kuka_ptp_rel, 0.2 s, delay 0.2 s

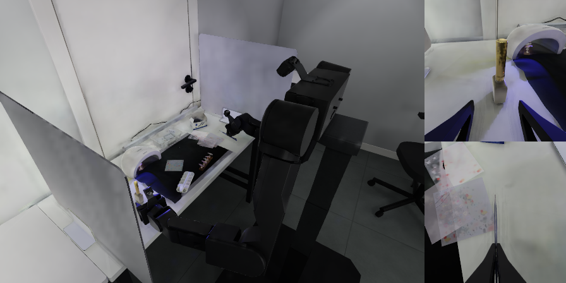R joints -7 8 10 -99 -3 -25 68, 446 -240 55, 59 -15 -79, -25 -97 0, 2. L joints -2 -23 11 78 19 -25 -3, 457 366 47, 96 -18 -22, -18 -98 0, 54. Camera -128 712 760, 48 -67 -56, -81 -58 0

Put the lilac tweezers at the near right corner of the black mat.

R: PTP_REL {A1 1.02, A2 1.45, A3 2.63, A4 -1.62, A5 -2.81, A6 4.81, A7 -0.60}
R: GRIP(0.0)
L: GRIP(54.4)
